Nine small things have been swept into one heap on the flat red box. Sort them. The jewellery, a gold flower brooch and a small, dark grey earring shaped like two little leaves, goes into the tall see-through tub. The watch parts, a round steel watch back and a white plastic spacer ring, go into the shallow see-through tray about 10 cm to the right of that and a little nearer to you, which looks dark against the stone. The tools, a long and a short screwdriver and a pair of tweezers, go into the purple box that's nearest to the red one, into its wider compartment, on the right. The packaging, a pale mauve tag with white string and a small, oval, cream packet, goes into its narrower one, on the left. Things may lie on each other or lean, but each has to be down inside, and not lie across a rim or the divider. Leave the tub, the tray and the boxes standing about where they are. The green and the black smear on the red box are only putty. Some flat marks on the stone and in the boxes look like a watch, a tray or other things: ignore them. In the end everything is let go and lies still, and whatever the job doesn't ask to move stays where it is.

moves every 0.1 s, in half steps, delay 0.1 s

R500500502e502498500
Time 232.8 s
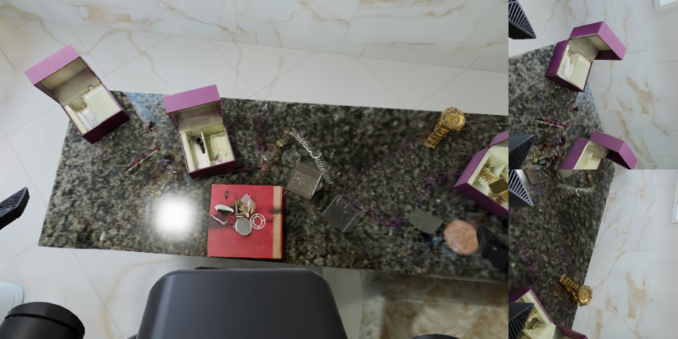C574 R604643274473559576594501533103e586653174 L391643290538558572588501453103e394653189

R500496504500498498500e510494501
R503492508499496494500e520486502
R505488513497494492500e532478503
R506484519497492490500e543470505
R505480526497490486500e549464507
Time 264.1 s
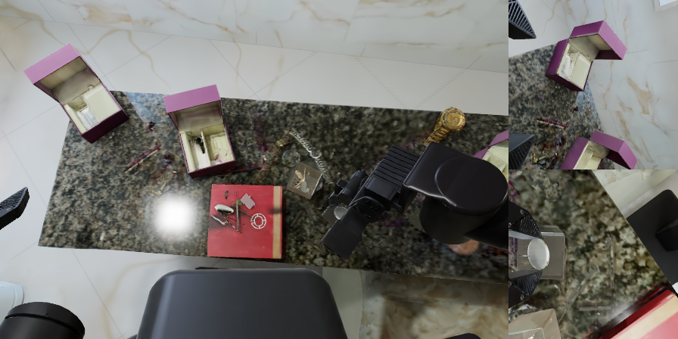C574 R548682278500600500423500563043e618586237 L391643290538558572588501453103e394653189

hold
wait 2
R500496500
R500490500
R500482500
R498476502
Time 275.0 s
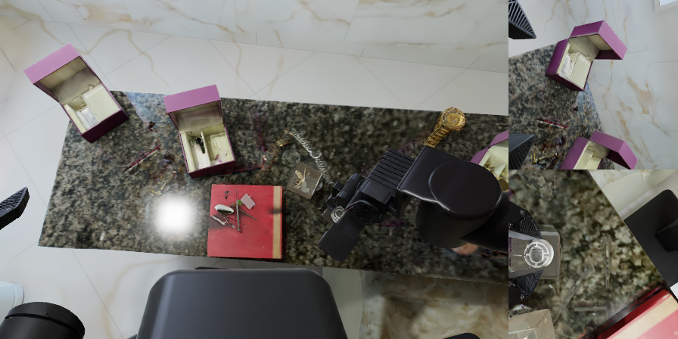C574 R547683277500600500422500563037e617586238 L391643290538558572588501453103e394653189

R500496500
R500490500
R500482502
R498476502
R498470504
R500468504
R500468504
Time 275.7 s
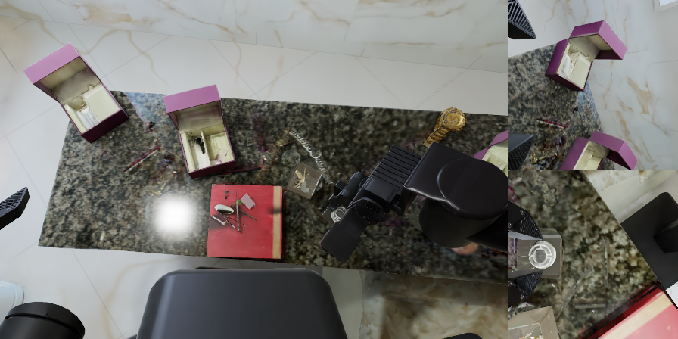C574 R547677277500600499422501563037e618585237 L391643290538558572588501453103e394653189

R498468504
R498468504
R498474504
R498486504
R500494502
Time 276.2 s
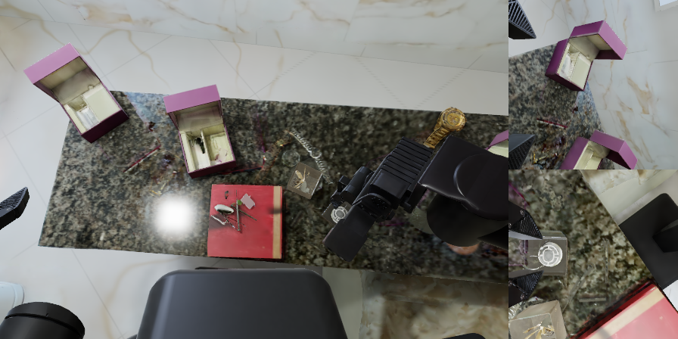C574 R547671277500600500422500563037e619584234 L391643290538558572588501453103e394653189

hold
hold
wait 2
R502496502500498502500e503502494
R508486501498488502500e506506485
R518476502498480502500e510510477
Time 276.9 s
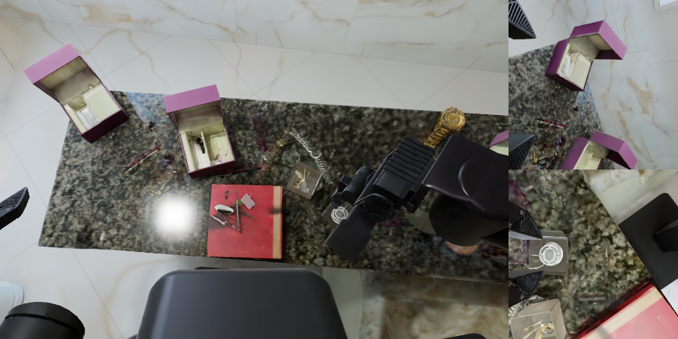C574 R548670276500600499419500559037e619584232 L391643290538558572588501453103e394653189

R527468507500476502500e513512468
R537466510502474500500e513514466
R537472510504478500500e509512471
R527482507504488500500e506508479
R513492505e503504492
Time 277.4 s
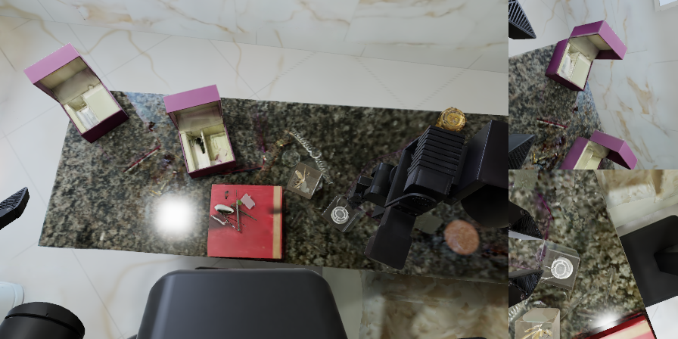C574 R555663277499600500409500541037e622587226 L391643290538558572588501453103e394653189

R504498504
hold
hold
hold
L500500502e498498500
L503498506500502502500e492496501
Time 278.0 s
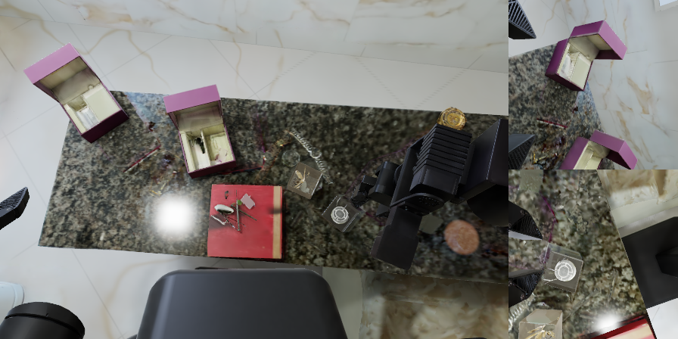C574 R556663277500600500409500541037e622587226 L391643290538558572588501453103e393653189

L503494512500504504500e484490504
L506492517501508506500e476484505
L511490523501510508500e469478507
L513488529501512510500e463472510
L520484532501514512500e457466513
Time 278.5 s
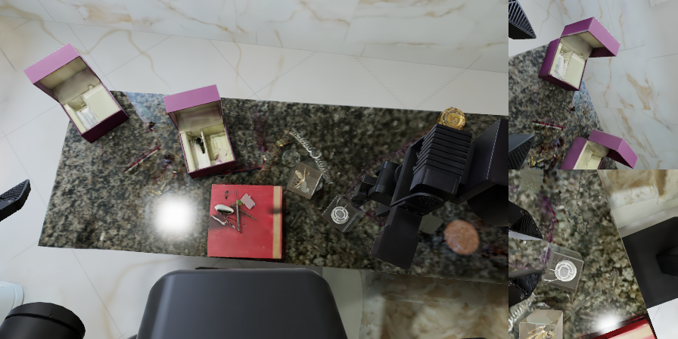C574 R556663277500600500409500541037e622587226 L393640295540559571584507447103e387648191

L524484536501516512500e453458515
L532482539501518512500e450452519
L539482542501518510500e448448526
L547482543501520510500e447442530
L555482542501520510500e448436536
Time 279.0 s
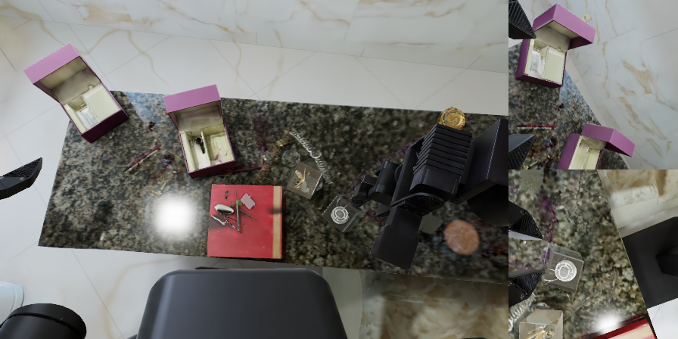C574 R556663277500600500409500541037e622587226 L403635306545561566574516435103e375636197

L565484541501522510500e450430542
L574486538499522508500e453424547
L582490535497520506500e458420555
L590492533496520504500e464418562
L597498526494520503500e471416567
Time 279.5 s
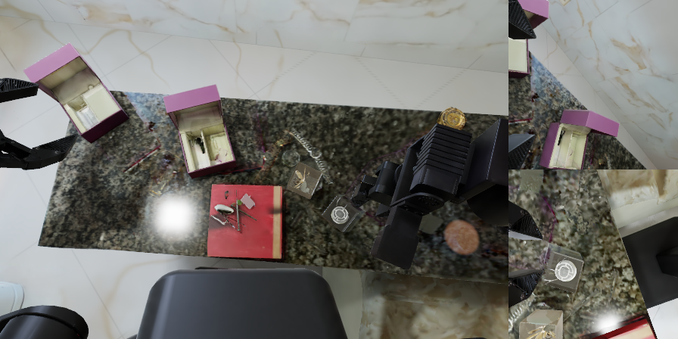C574 R556663277500600500409500541037e622587226 L423630316553563557560519423103e365618209

L601502519492518501500e480414573
L604508515490514501500e488414580
L606514509486512501500e497416585
L607518501484510502500e508418590
L606524497482508502500e518422591
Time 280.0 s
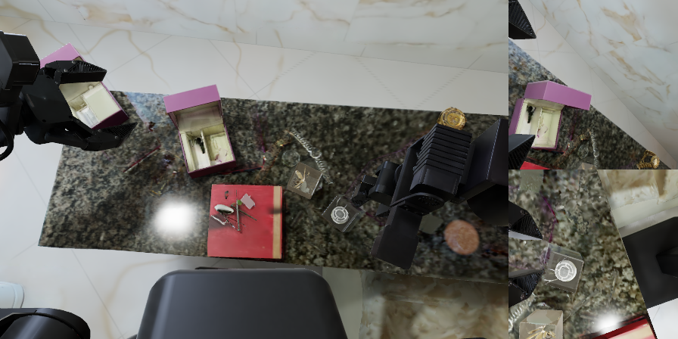C574 R556663277500600500409500541037e622587226 L450631319560567545552511415103e363597228

L606530491480506502500e528428592
L597536488478502504500e536432591
L591536482479498506500e546436590
L586544477479496510500e554444587
L579552471477496512500e561450586
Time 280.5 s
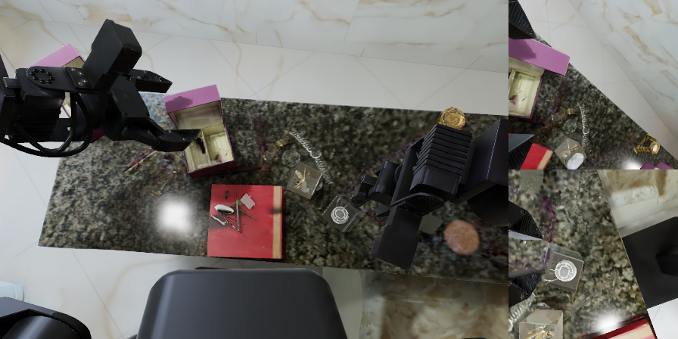C574 R556663277500600500409500541037e622587226 L475639316557575532553496415103e372581250

L573556466475494515500e567458583
L562560461476492519500e573464579
L556560458478492520500e576472572
L545560455478492522500e577478566
L537560450480492524500e579484558
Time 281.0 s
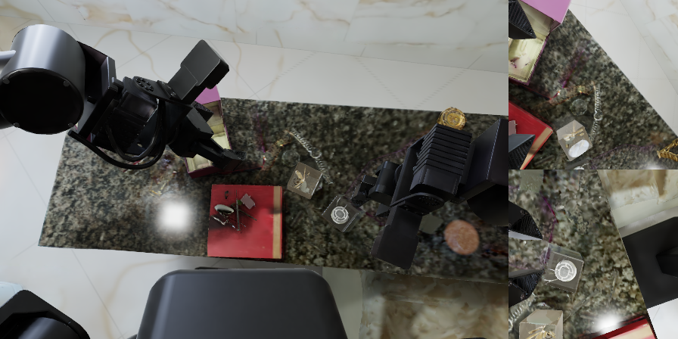C574 R556663277500600500409500541037e622587226 L490653306542589519561488422103e389572269

L529558451483492526500e578488552
L523554447483494526500e577492546
L517548450483494526500e575496540
L511544451487494526500e570500535
L505540453488496523500e563502527
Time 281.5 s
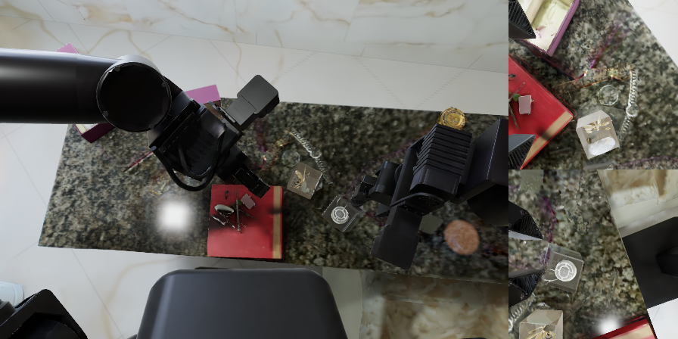C574 R556663277500600500409500541037e622587226 L495665293519598508570492429103e407570280

L501534456488498523500e557504524
L500526464492498521500e552504519
L501522468494498517500e544504513
L497518474494498515500e533504511
L498512480495500511500e525504507
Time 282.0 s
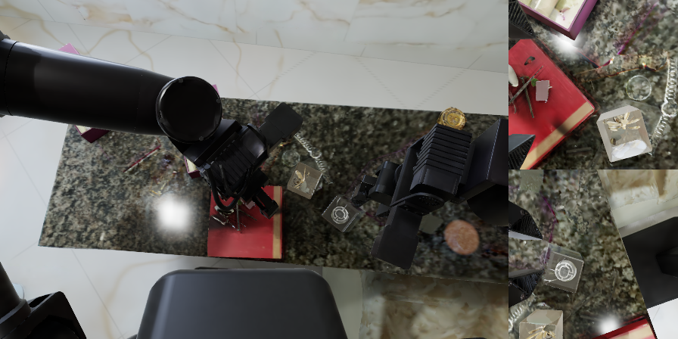C574 R556663277500600500409500541037e622587226 L495671284502600501572499431103e419570285

L499508488499500506500e515502504
L498504496e504502502
L498502496
hold
hold
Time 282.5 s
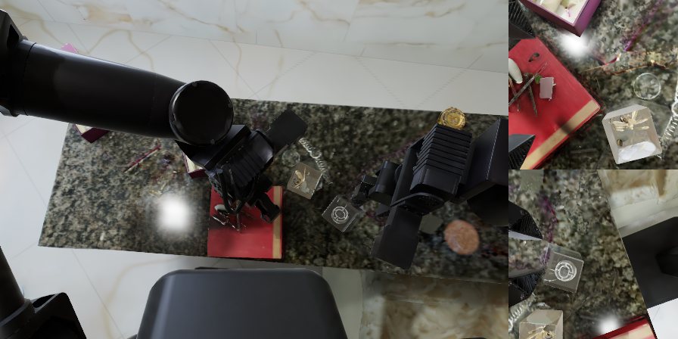C574 R556663277500600500409500541037e622587226 L494672283500600501572501431103e421571286

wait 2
L500502500500500500460
L500504500500500500460
L500506500500500500460
L500506500500500500460
L500506500500500500471
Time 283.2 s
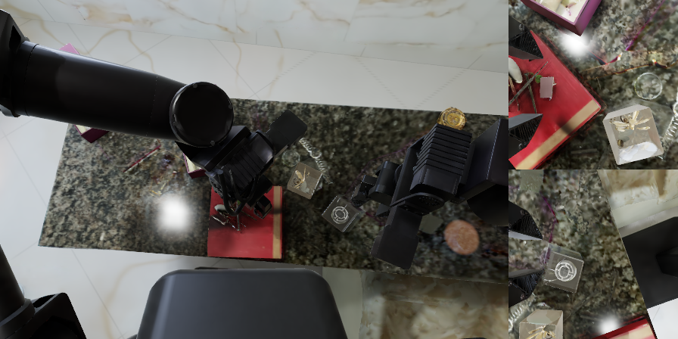C574 R556663277500600500409500541037e622587226 L494673283500600501572501431056e421572286

L500506500500500500481
L502512502500502500492e501520508
L506518503500504500500e505526510
L510520503
L511520505498504500500
